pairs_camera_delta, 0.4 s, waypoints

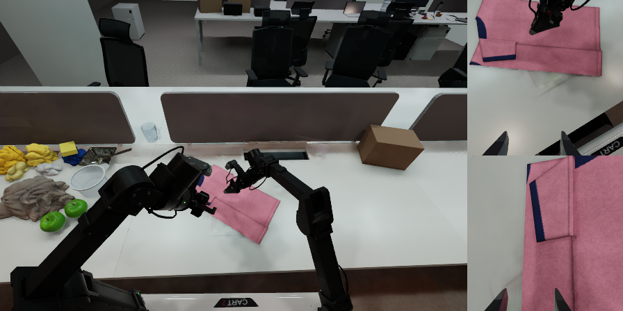R -23 149 905, -75 50 42, 42 -12 90, 33. L -103 121 583, 23 23 94, 89 35 -30, 37. Camera 856, 3 -70 -71

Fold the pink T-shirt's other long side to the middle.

R: position x=+48 y=-37 z=+104 rotation rx=+23.9 ry=+14.0 rz=-11.3 grip=+1 | L: position x=+0 y=+0 z=+0 grip=+1
